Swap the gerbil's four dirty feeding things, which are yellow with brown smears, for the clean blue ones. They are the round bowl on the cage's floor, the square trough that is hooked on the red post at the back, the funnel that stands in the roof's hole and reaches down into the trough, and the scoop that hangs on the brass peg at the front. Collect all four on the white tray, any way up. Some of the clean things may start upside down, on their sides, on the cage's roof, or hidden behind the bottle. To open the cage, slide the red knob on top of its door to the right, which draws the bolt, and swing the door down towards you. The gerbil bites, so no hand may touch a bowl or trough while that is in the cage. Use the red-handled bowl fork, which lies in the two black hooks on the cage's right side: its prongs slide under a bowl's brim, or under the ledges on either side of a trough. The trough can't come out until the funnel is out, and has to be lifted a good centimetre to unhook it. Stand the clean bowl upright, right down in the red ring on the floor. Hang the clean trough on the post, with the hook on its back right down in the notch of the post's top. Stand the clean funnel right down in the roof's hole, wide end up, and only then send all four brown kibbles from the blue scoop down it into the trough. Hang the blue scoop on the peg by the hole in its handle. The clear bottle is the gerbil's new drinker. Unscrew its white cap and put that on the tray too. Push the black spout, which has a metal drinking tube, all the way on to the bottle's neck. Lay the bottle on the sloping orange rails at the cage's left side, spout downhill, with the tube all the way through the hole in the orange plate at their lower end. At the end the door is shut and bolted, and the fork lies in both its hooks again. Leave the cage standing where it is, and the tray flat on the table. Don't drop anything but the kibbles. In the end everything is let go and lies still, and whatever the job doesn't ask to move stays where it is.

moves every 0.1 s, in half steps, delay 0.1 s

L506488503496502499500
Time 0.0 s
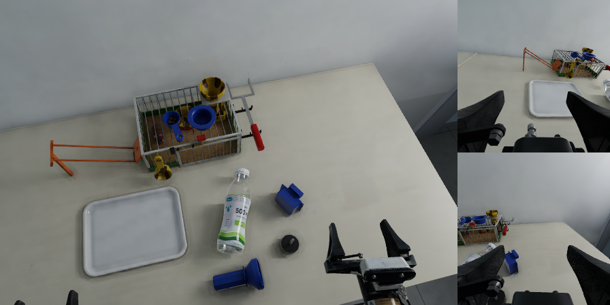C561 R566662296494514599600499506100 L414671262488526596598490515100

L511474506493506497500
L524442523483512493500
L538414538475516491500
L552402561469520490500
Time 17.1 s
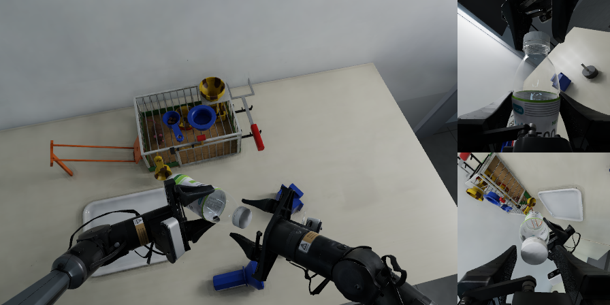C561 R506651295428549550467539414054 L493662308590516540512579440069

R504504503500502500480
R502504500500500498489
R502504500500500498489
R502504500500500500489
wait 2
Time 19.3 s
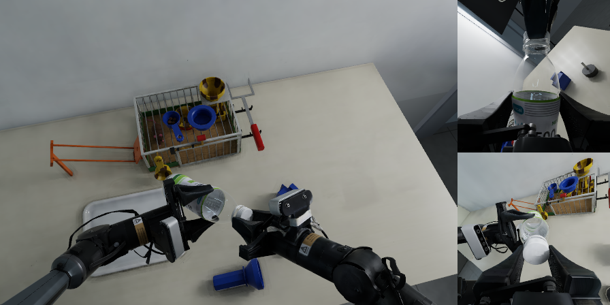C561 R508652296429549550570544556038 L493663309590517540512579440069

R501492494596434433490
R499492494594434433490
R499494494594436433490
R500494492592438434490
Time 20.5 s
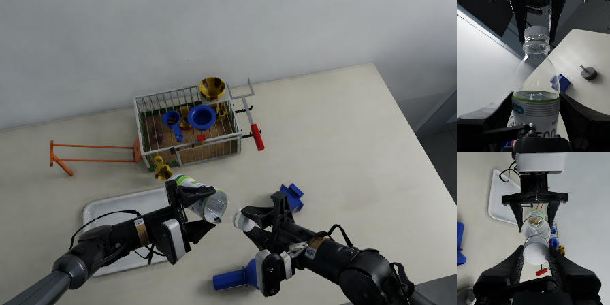C561 R509650294429550550489422562038 L494662308591515539512579440069

R508486491 L497502504
R505486497
R504484501499504506490
R502484500499504506490
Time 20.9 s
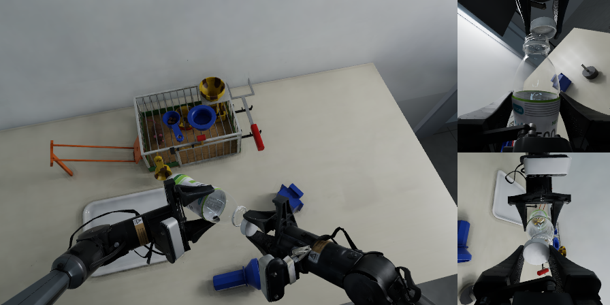C561 R510651293429551549488423562038 L493662308591515539512579440069

R502484500499502506490
R502484500501502506490
R500486502
R498488502
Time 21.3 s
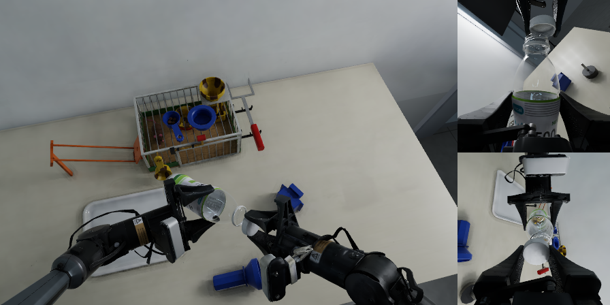C561 R511650293429551549488423563038 L493662308590516540512579440069

R498490502
R498490502
R500492502
R500496502
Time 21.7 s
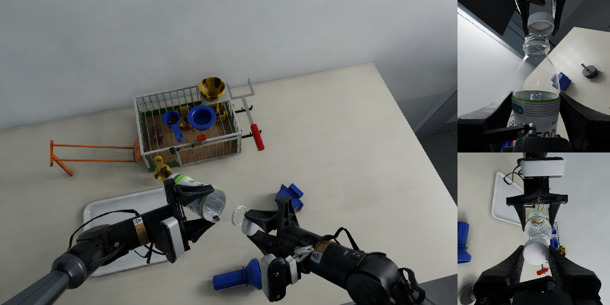C561 R510649293429550549489423563038 L493662308590516540512579440069

hold
hold
hold
hold
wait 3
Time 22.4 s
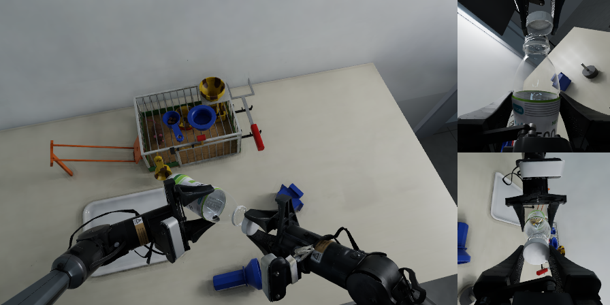C561 R510649293429549550490423563038 L493662308590516540512579440069

hold
R507494493 L489496506500494500490
R516488489 L479492512498490498490
R505482495488502500490 L455486522497478495490
R489480504476504497490 L433480532493470493490
R484486507474504497490 L437484529493472495490
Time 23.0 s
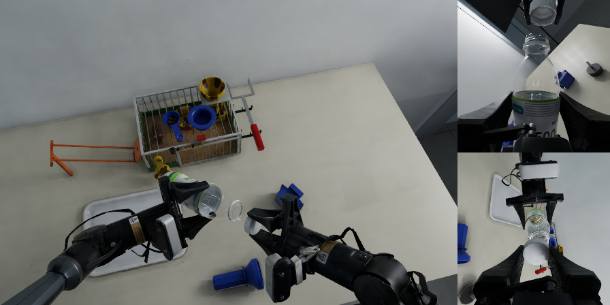C561 R511645292428548550492423564038 L489660311588515545517579441069

R470502521471506494490 L434484528491472494490
R456516530465508491490 L428484525491468492490
R454518530467508492490 L431486521491470492490
R447522531467508492490 L424488522491468492490
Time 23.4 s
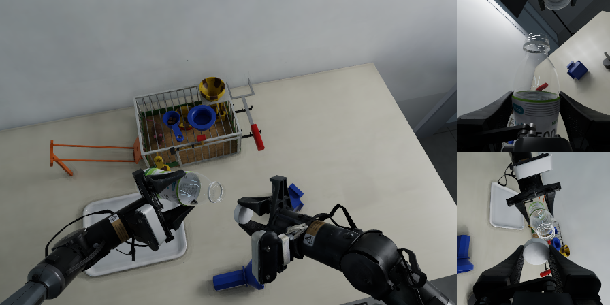C561 R506642297430556545496434575038 L478657316580514559530576442069

R443530534465508491490 L419486521492466490490
R445528530469508492490 L424490516491470492490
R443536530469510492490 L422490512492470490490
R441542531467512490490 L419490509492468488490
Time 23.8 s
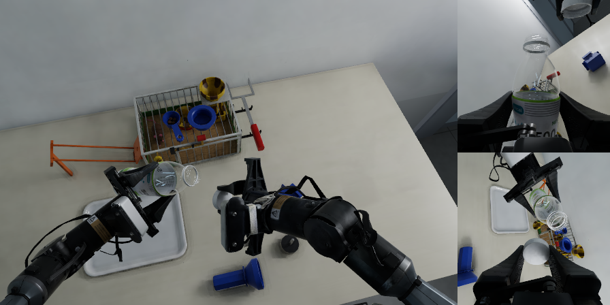C561 R496644304434564539499448585038 L466654319569513572543573446069

R446542528469512490490 L426492506492470490490
R446548528472512488490 L424492504492470488490
R444554528472512488490 L420492501492470488490
R444556526472512487490 L423494499492470488490
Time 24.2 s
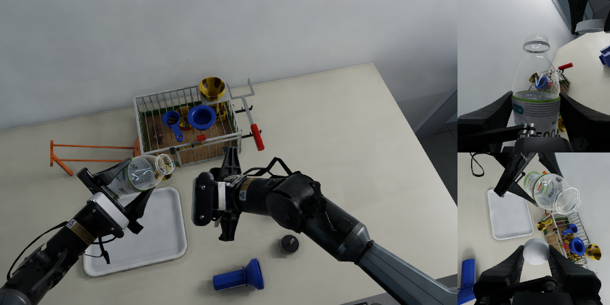C561 R487650310439572533504462592038 L454651320556512582555568452069

R446562524472514487490 L423496496492470488490
R447568522474516485490 L424496494492470488490
R447570522474516485490 L424496492494470487490
R450576519476518485490 L427498488494472487490
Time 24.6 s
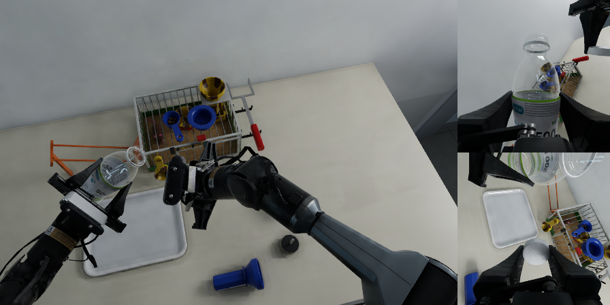C561 R477658316445579527511475596038 L441649320543511590567563460069

R454578518476518485490 L427500486494472487490
R454580516479518484490 L430502485494474487490
R457582512479518484490 L446502486496478491490
R461586511481518484490 L461504489495484493490
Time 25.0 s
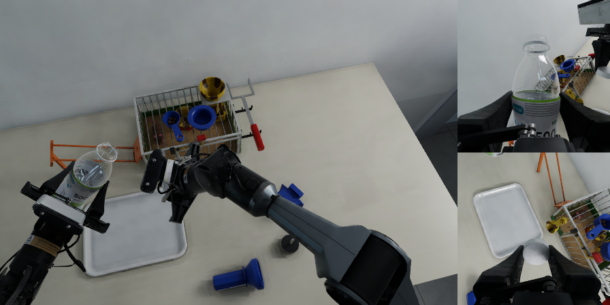C561 R468670320453585523521486597038 L430648318529511595576557470069

R464586509481518484490 L472504488497488493490
R466588506483518482490 L481506492497492495490
R469590502483518482490 L489506494
R473588501485518483490 L495506495
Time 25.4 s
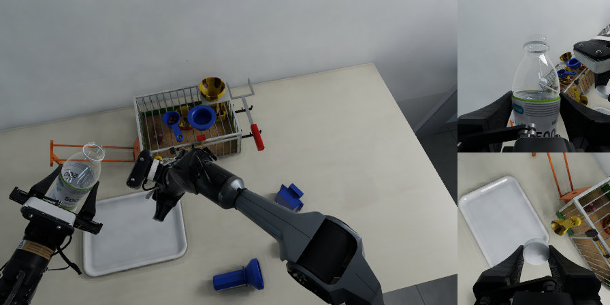C561 R460685323462591518532495594038 L426648317524511597580555474069

R484564497490512486490 L495506495
R489556496492510486490 L495506495
R491552494494510487490 L497506495
R493552497494510489490 L499504496
